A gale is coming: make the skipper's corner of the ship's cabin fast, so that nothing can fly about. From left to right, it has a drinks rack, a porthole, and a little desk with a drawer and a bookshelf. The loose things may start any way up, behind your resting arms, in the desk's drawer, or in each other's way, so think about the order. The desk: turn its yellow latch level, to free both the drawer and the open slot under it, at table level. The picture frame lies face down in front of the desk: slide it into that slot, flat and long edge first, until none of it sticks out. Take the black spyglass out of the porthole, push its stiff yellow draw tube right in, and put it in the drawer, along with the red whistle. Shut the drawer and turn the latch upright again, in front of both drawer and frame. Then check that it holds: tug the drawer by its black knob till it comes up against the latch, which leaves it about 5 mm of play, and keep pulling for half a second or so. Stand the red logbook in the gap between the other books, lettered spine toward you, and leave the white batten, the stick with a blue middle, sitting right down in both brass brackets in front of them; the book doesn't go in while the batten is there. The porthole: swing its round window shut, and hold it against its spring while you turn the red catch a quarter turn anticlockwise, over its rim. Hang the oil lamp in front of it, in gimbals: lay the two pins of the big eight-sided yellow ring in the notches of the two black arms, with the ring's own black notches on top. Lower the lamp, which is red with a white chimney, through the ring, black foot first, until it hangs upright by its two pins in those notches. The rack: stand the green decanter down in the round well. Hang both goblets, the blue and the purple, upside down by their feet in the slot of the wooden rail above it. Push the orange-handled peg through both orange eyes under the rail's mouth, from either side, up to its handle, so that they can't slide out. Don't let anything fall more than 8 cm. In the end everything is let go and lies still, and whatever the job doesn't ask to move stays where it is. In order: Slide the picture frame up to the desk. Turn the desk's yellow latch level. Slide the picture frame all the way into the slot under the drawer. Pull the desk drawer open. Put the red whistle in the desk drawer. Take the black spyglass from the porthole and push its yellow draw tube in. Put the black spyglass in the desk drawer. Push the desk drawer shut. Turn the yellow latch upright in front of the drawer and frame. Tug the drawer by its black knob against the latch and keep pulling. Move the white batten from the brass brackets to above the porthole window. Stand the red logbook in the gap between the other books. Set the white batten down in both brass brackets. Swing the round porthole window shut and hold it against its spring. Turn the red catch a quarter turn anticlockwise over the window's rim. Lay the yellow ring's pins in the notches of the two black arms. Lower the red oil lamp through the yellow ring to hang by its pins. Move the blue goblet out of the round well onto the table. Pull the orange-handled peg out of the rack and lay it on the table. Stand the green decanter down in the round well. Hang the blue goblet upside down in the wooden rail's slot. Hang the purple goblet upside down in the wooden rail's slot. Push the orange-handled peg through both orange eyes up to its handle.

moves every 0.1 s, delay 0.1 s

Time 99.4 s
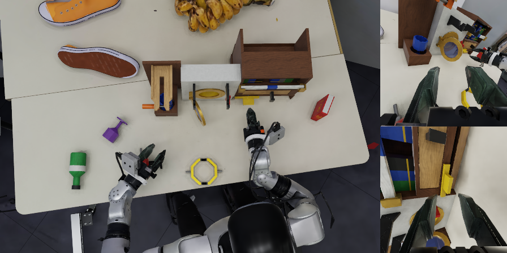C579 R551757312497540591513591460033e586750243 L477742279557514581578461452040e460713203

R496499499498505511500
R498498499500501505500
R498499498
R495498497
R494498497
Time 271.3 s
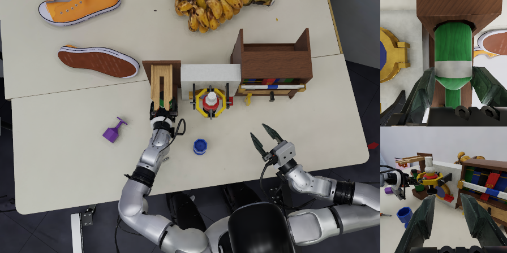C579 R549724291441508581581502559038e618706240 L485749318502545589400498503049e467719238

hold
hold
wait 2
L500501500
L500502501
L500505501
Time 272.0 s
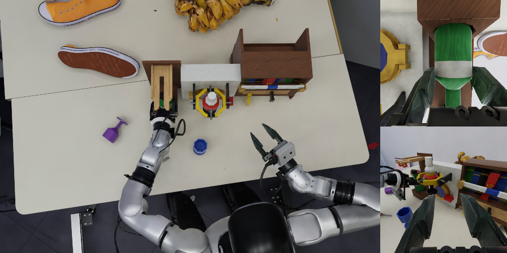C579 R549724291441508581581502559038e618706240 L485750318502545589400498503049e467719238

L499508500
L501507500
L501508500
L501510500
L501511500
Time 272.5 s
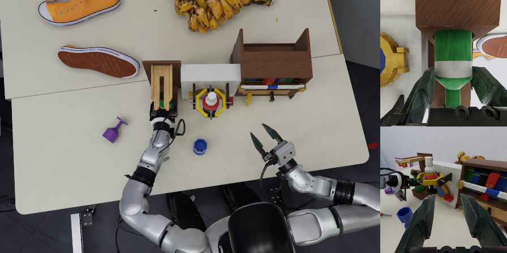C579 R549724291441508581581502559038e618706240 L484752318502545589400499502049e467720238

L501511500e502499503
L501511499e502498504
L500510499
L500509499
L500510499
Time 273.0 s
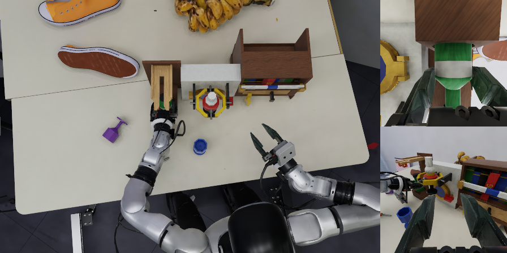C579 R549724291441508581581502559038e618706240 L484755318502544590400498503049e468720239

L501511499
L501510499
L501510499
L501510499
L501508498
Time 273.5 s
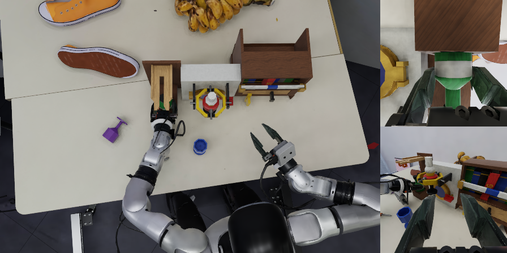C579 R549724291441508581581502559038e618706240 L484757318502544590400499502049e469721239

L501506498
L501505498499500501516
L501505498498500501516
L501505498498500501512e500497502
L502505498
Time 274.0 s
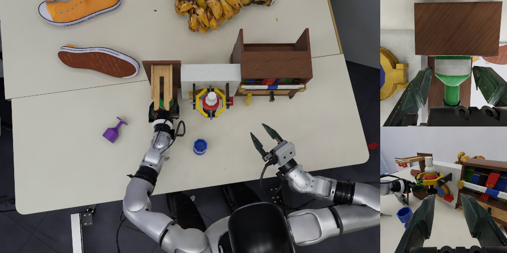C579 R549724291441508581581502559038e618706240 L484758318502544590400499502063e469722239

L501502499
hold
hold
hold
hold
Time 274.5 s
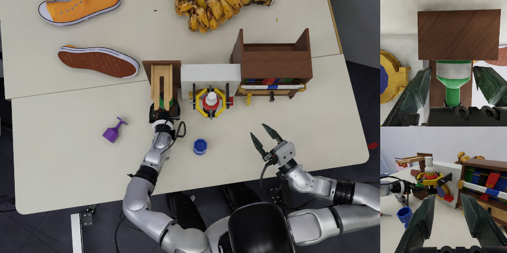C579 R549724291441508581581502559038e618706240 L485759318502546589400498503063e469721240

hold
hold
L500495492
L499491483
L501489476
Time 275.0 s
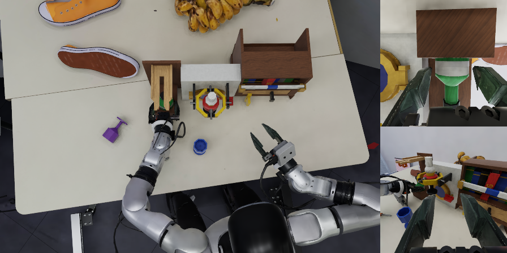C579 R549724291441508581581502559038e618706240 L484758316501546589400497502063e468720238

L505490474
L509492475499500491505
L513496476499498483505
L514499479498497478500
L513499483498496477500
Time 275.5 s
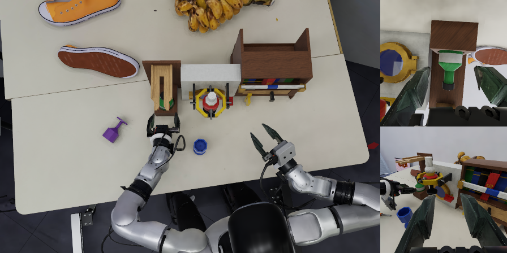C579 R549724291441508581581502559038e618706240 L485755305504547588400508500068e462717230

L511499485498496477500
L511501484498496476500
L510501484498495476500
L511500485498495476500
L511499485498496477500
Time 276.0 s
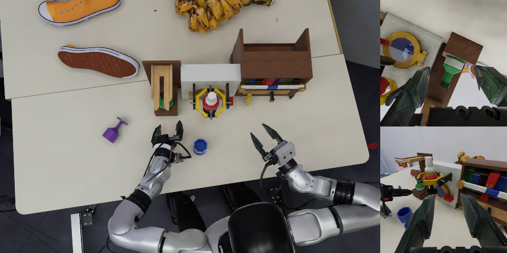C579 R549724291441508581581502559038e618706240 L489755298513548587409541491068e461717224

L510500484498496477500
L509500484498495477500
L510500484497495476500
L509499484497495477500
L509500484497495477500
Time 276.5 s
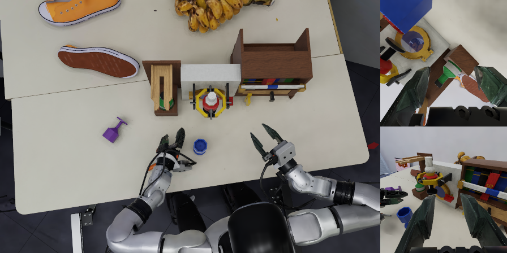C579 R549724291441508581581502559038e618706240 L492755291522545586429568483068e460718219

L509500484498495477500
L509499484498495477500
L508499484498494477500
L509499485497494477500
L508499485497494477500
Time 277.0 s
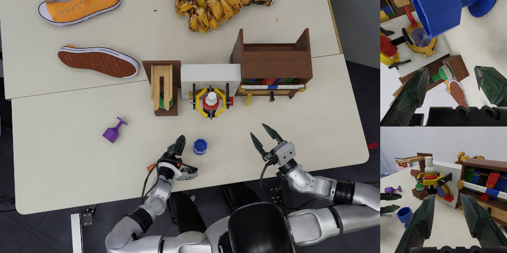C579 R549724291441508581581502559038e618706240 L495755285529539587457587475068e460718214

L508499485497495477500
L508500485497495476500
L509500486498495476500
L509500486498494476500
L509499487497494477500
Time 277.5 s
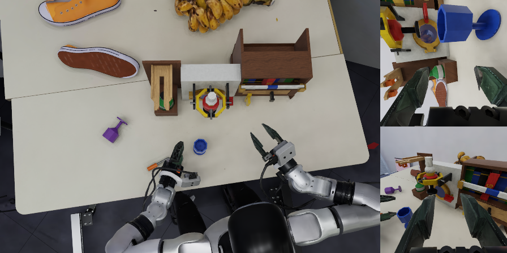C579 R549724291441508581581502559038e618706240 L496755280532532589491595470068e460719210

L509499487497495476500
L509499488497495476500
L509500488497494476500
L508500489497494476500
L509500489497494476500
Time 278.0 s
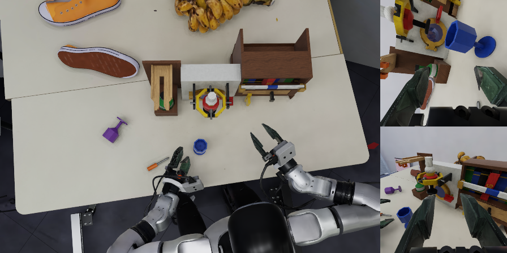C579 R549724291441508581581502559038e618706240 L499754276533523591525591468068e461721207

L509500489498494476500
L507502490497494476500
L506502491497494476500
L506501491497494476500
L507502491497494476500
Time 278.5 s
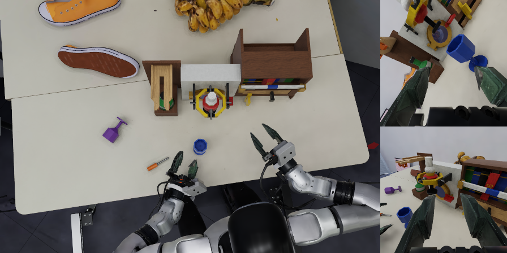C579 R549724291441508581581502559038e618706240 L501754273531513594557576470068e463725204

L507502492497494476500
L507502492497494476500
L507503492497494476500
L508504492496494476500
L508504493496494476500
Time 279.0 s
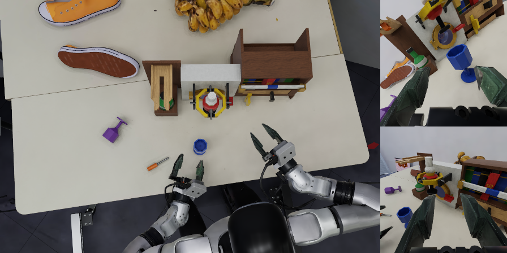C579 R549724291441508581581502559038e618706240 L503754272525505597582552476068e466731202

L508504494496495476500
L508505495496495476500
L508505495496495476500e516516489
L507505497496495478500e516515490
L506504500497496482500
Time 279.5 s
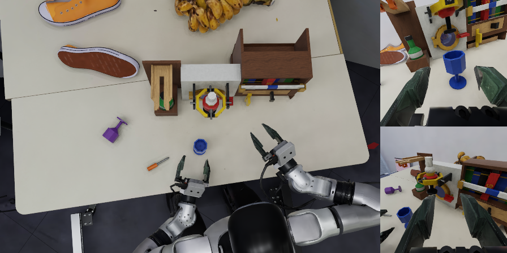C579 R549724291441508581581502559038e618706240 L506755271518500598596521483068e471737200

L506503501498496484500
L506503499498498489500
L505504496498500494500
L505504495498501497500
L505503494498501498500
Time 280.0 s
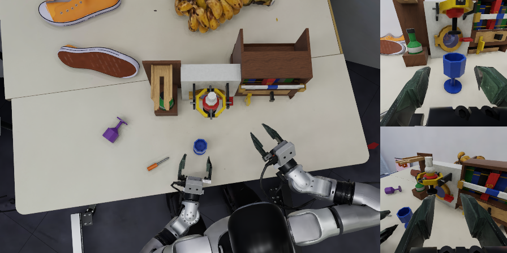C579 R549724291441508581581502559038e618706240 L506755273512498599599506488068e474741199

L505503494498501498500
L505503494498501498500
L504502496
L503500497
L501500498
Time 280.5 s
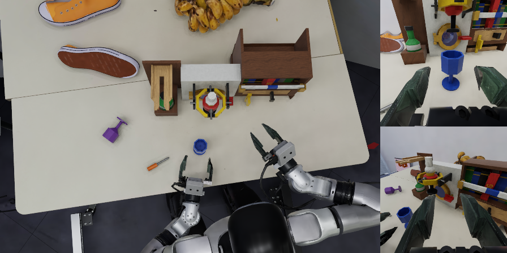C579 R549724291441508581581502559038e618706240 L507756272513499599599504487068e474741199

hold
hold
hold
L502501510
L503501517501500500500
L502503519
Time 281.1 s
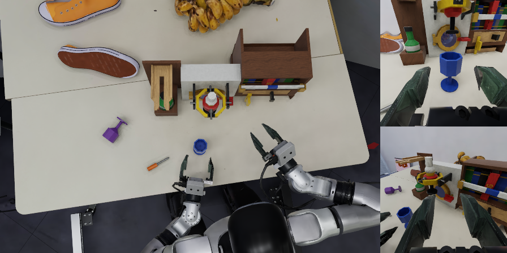C579 R549724291441508581581502559038e618706240 L508755273514498599599503486068e475741200

L500504516
L499503514
L499502513
L499502511
L499501508
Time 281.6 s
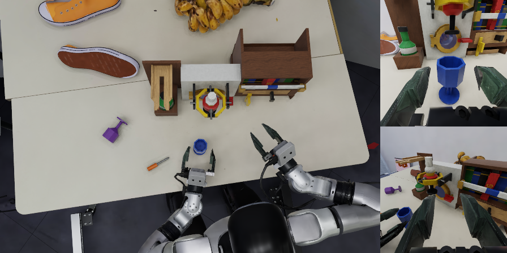C579 R549724291441508581581502559038e618706240 L509756279514498599599503486068e476744204

L499501508
L499500509
L499500510
L498500508
L498500506
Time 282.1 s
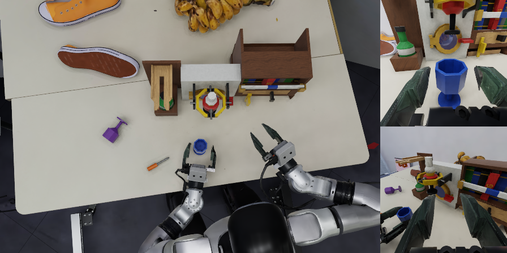C579 R549724291441508581581502559038e618706240 L510756282514498599599503486068e477745207

L498500504
L498500503500499500460
L498499503501499500460
L498499503501499499472
L498499502500499500486
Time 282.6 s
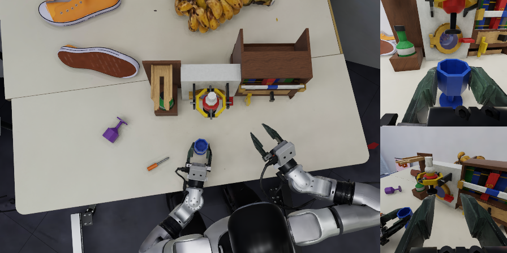C579 R549724291441508581581502559038e618706240 L510756283513498599599503487042e477745207

L499499501500500500485
L500499501500500500485
hold
hold
hold
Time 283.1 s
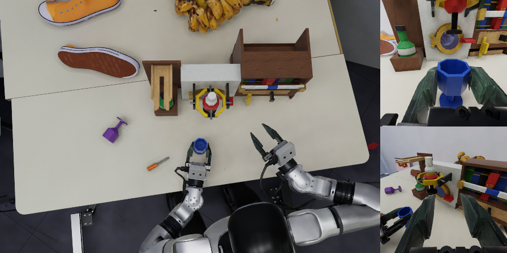C579 R549724291441508581581502559038e618706240 L509756284513499599599503487042e477745208

hold
L500489500
L500478500
L498473502502501507490
L495475505504502515490
L492481507506503520490
L492485508507503522490
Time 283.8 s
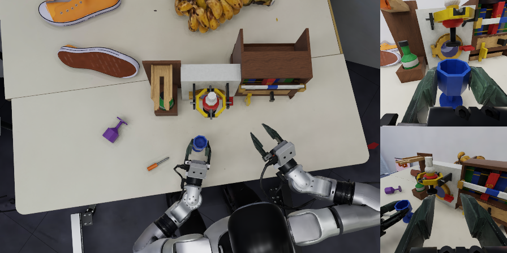C579 R549724291441508581581502559038e618706240 L508748285516498599598514485042e473742209

L491487507508503522490
L491488507508503523490
L490488506508503523490
L490488506508503523490
L490489505509502523490
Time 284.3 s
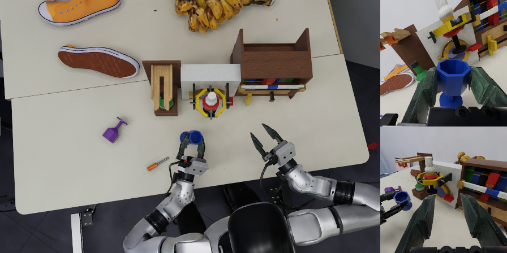C579 R549724291441508581581502559038e618706240 L505743288523495597587547482042e467735212

L490489504509502523490
L488491504509501523490
L487491504509501523490
L487491504510501523490
L487492503510501524490
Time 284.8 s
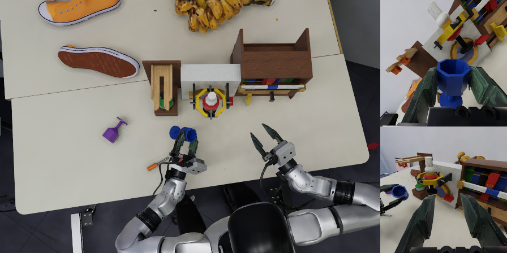C579 R549724291441508581581502559038e618706240 L501739289529492595566574486042e464729213

L488492502510500524490
L489492501510500523490
L488494501510499523490
L487494501510499524490
L487494501510498524490
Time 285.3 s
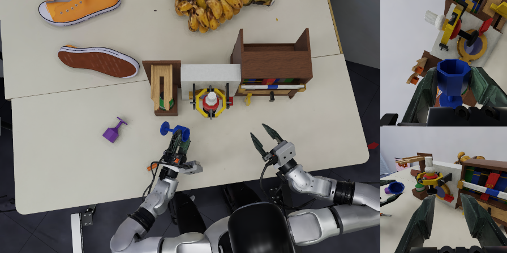C579 R549724291441508581581502559038e618706240 L497737289534490594537593496042e461724213

L487494501510498524490e498494497
L488494501510497523490e499496497
L487494502510497524490
L487494502510496525490
L487496501510496525490
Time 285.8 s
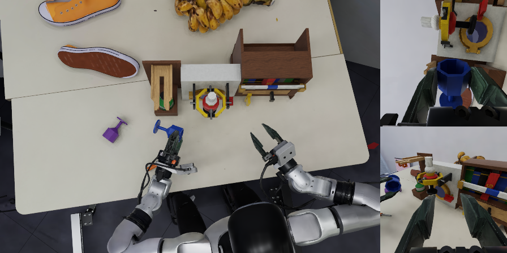C579 R549724291441508581581502559038e618706240 L494735288535490593505600509042e461721212

L488497501510496525490
L489497501509496524490
L489497501509496525490
L489497502509496525490
L489497502509496525490
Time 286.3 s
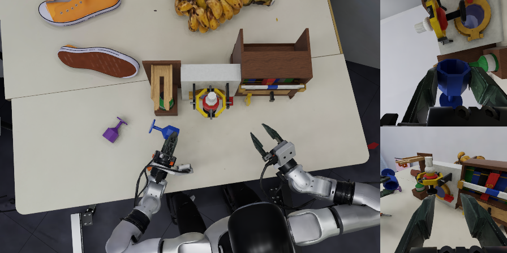C579 R549724291441508581581502559038e618706240 L492735288535492593472594519042e460719212

L489497502509495525490
L489497503509495525490
L490497503509495525490
L490498503508495525490
L490498503508495525490
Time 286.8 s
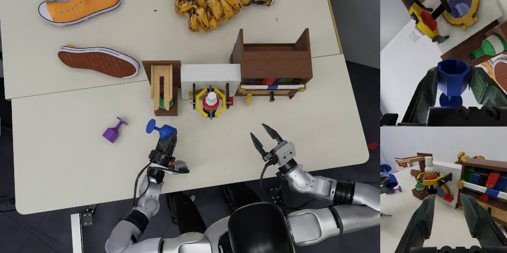C579 R549724291441508581581502559038e618706240 L489736288533494594441577526042e460719212

L490497504508495526490
L490497505508495526490
L491497505507495526490
L491498505507495525490
L492498506507496525490
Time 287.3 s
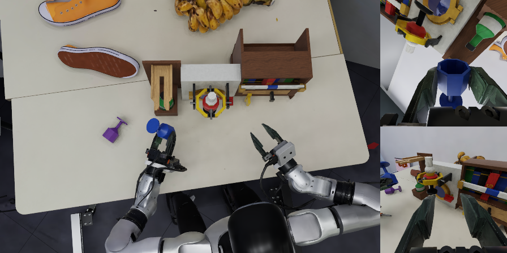C579 R549724291441508581581502559038e618706240 L488737289530497595417549527042e460718213

L491498507507496526490
L492498507507496526490
L492498508506495525490
L493498509505496521490
L494498510504497517490
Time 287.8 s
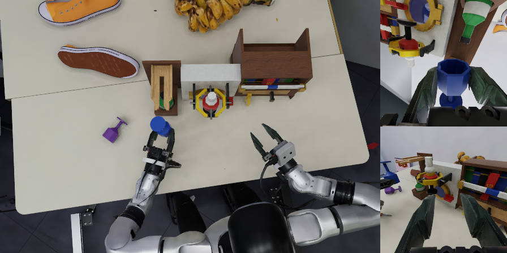C579 R549724291441508581581502559038e618706240 L486738292526500597405516526042e460718215

L494499510504497515490
L494498509503497513490
L494498506503498509490
L494497504502498505490
L493496503502498503490
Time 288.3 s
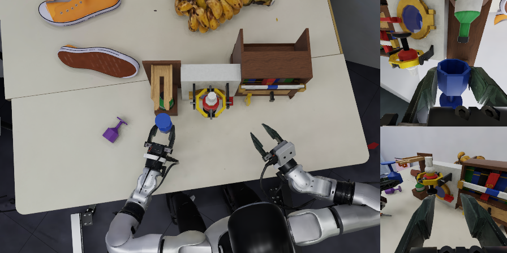C579 R549724291441508581581502559038e618706240 L486739294525502597403499525042e460718217

L494496502502498502490
L495495502
L495495502
L496495502
L496496502
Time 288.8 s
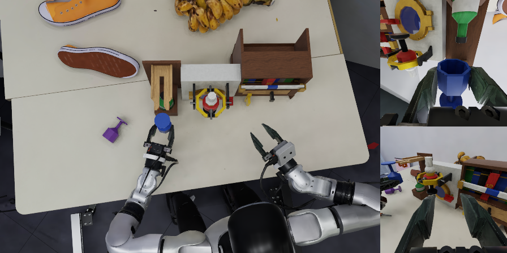C579 R549724291441508581581502559038e618706240 L485739295524502597403498524042e460718217

L498497501
L499498500
hold
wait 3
L501500509
L500500518
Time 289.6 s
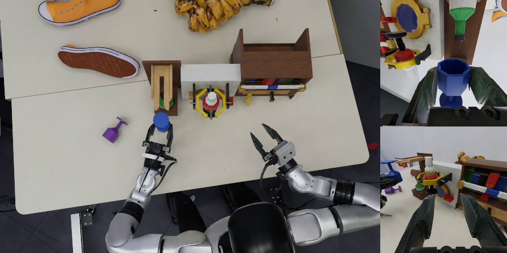C579 R549724291441508581581502559038e618706240 L485738295523500597403496523042e460718217

L498502526
L496504527
L496504528
L496504528e507500525
L496503528e508498526
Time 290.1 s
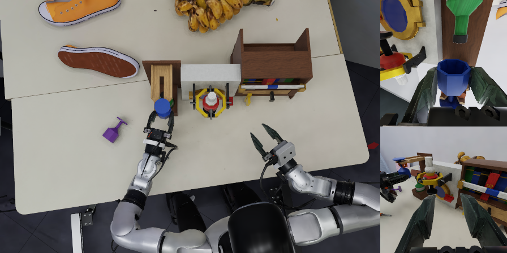C579 R549724291441508581581502559038e618706240 L485737306523499597403496523042e462722225

L498505526
L498508516
L498506515
L499503515
L498502516
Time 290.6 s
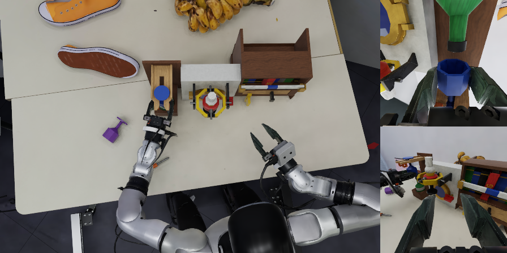C579 R549724291441508581581502559038e618706240 L485737315523500597403496523042e465722233

L498501512e506495514
L498501511e505493513
L499502509
L498506508
L499504509
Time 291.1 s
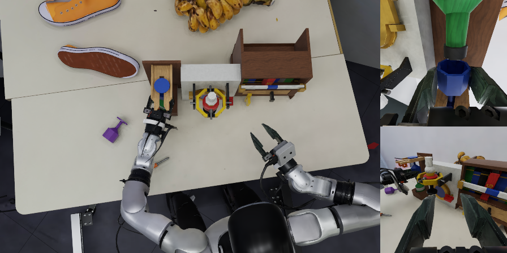C579 R549724291441508581581502559038e618706240 L484738320523501597403496523042e468721238

L499501510
L499500508
L499500505
L499499503
L500499502500501500514
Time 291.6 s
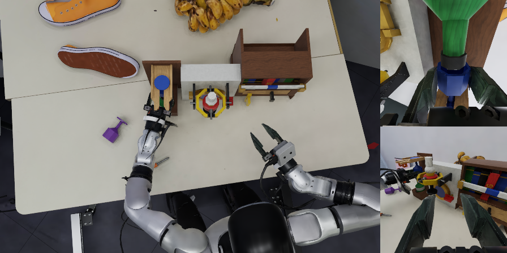C579 R549724291441508581581502559038e618706240 L484739323523501597403496523042e470722240

L500499502500501500514
L500499502500500500510
hold
hold
hold
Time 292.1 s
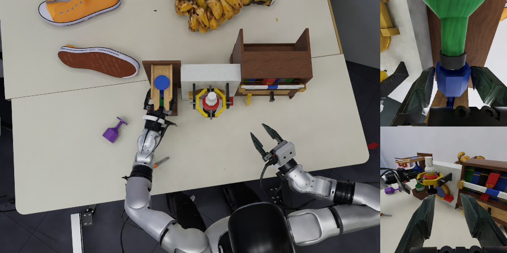C579 R549724291441508581581502559038e618706240 L484738323524501597403496524054e469722240

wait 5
L497500489
L495500479
L496500470
L498501469
L498503473501497494474
L497505479503491488474
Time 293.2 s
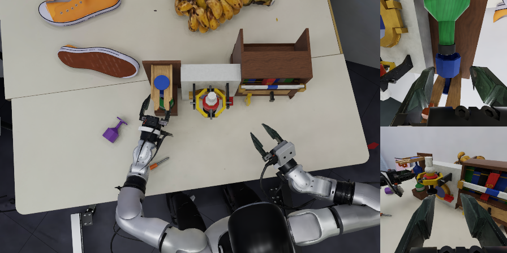C579 R549724291441508581581502559038e618706240 L481739314522501598403497522049e465720233

L496505485504487484485
L493503490505485483500e503509499
L494502493505485483500e505510503
L493506493504485483500
L492508493503485483500
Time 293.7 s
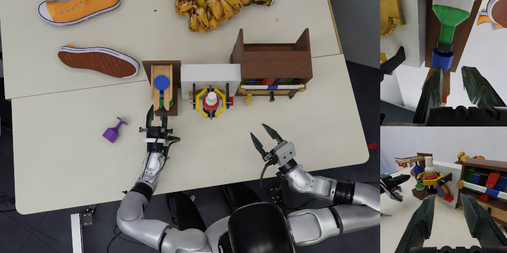C579 R549724291441508581581502559038e618706240 L480741309502493600402518503029e465724231

L491508494503485483500
L491507494504485483500
L490506494505485483500
L489506494505485483500
L488507494505485483500
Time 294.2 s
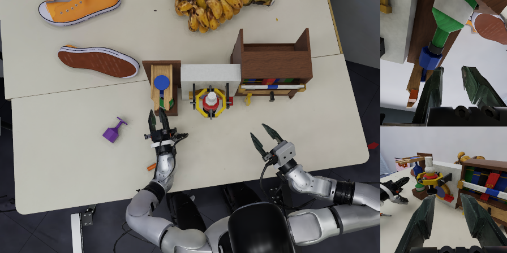C579 R549724291441508581581502559038e618706240 L479744308477491597411543484029e470732233

L488508494504485482500
L488508494504485482500
L488508494504486482500
L488509494504486483500
L488509493504486483500
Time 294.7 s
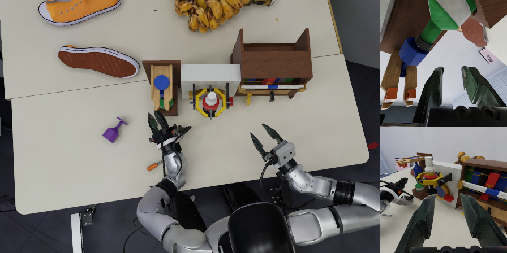C579 R549724291441508581581502559038e618706240 L476746307455494589432567470029e477738235

L489509493504487482500
L488510492504487482500
L488511493504487481500
L488511492504488481500
L488510492504488482500
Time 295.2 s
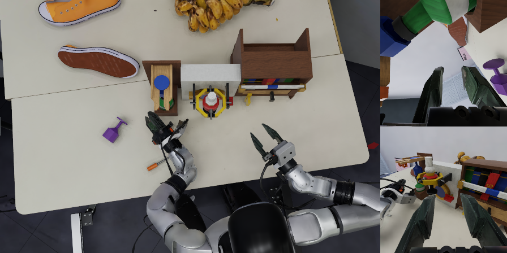C579 R549724291441508581581502559038e618706240 L472749306437504578461585464029e483741237

L489509492504489482500
L490510492504489481500e510508497
L488509491504490481500e508508495
L489509491504491481500
L487506492504491481500
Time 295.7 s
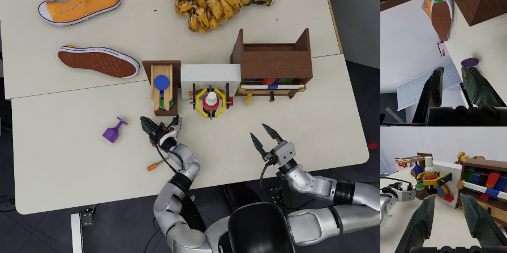C579 R549724291441508581581502559038e618706240 L466753303427521566494593464029e487743237

L488510491503492480500
L487512489502492480500
L487510489502494482500
L491507491501496486500
L493506494501498490500e500505493
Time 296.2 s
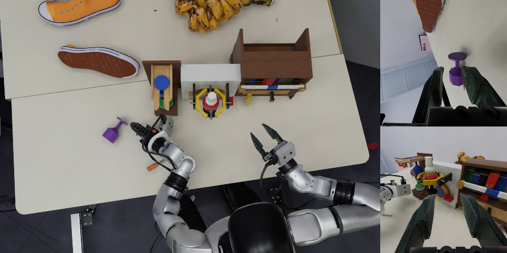C579 R549724291441508581581502559038e618706240 L459757299428540557526591469029e486744236

L494506496500499493500e503505494
L492504497500499496500
L493500498501499497500
L494503498500500497500
L495505497500500497500
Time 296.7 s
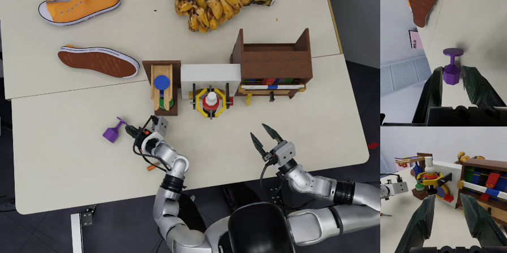C579 R549724291441508581581502559038e618706240 L455759297431548554538588471029e486744234

L495504498500500497500
L497501499
hold
hold
hold
